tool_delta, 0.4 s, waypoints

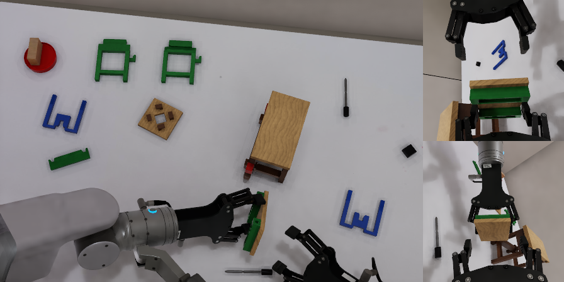R 115 882 136, -78 23 59, 18 -81 55, 71. L 67 915 200, 91 36 20, -22 83 -51, 62. Camera 993, 0 94 34, 100 0 0

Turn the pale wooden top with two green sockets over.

R500500499500500500501 L474503492482508547459
